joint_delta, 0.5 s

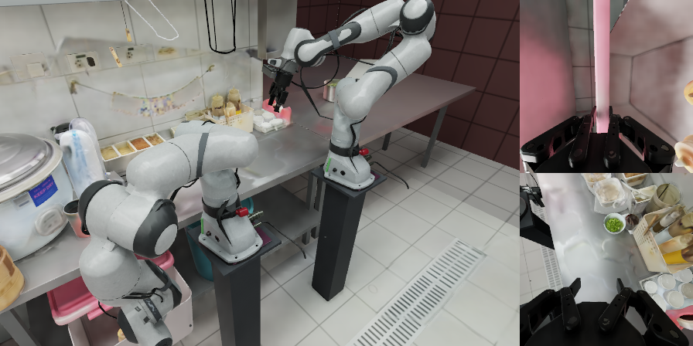R joints 48 -49 -46 -165 -23 135 -45, 346 -203 723, 12 32 -94, 94 -34 0, 77. L joints 118 79 -11 -111 -72 117 -83, 168 649 289, 97 6 -24, -24 0 -97, 28. Camera -692 685 1264, 66 -51 -55, -62 -79 0

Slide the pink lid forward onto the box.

R500500500500500500500499 L521373505385526456473472
